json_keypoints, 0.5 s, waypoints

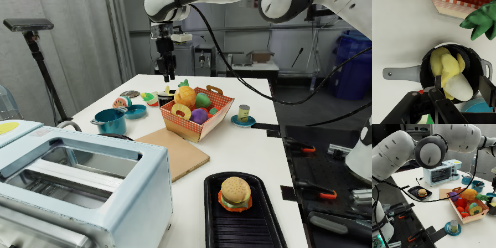R 698 -269 153, -11 11 -99, 10 99 10, 53. Camera 386 580 431, 24 -84 -49, -97 -26 -4
{"arm": {"points": [711.5, -281.9, 271.9, 693.8, -305.1, 149.8, 701.5, -232.4, 157.0]}}

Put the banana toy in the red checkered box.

{"arm": {"points": [706.0, -279.2, 195.1, 689.1, -302.5, 72.9, 696.6, -230.0, 80.0]}}
